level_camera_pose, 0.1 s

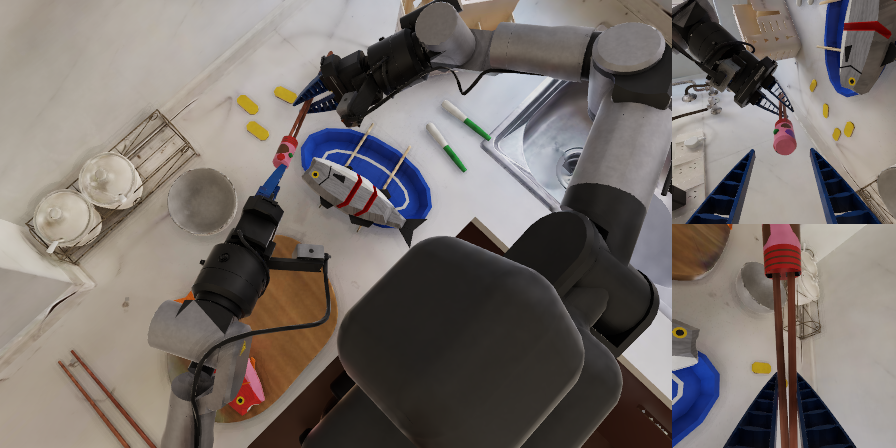R -60 896 407, -84 51 -19, -53 -71 46, 15. L -94 821 242, 31 39 87, -26 91 -31, 54. Camera 1240, 0 98 21, 100 0 0
R485724352416551481447429546015 L477705311531539587474591469054

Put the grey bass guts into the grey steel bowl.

R485724352416551481447429546007 L475706311527537589480592467054
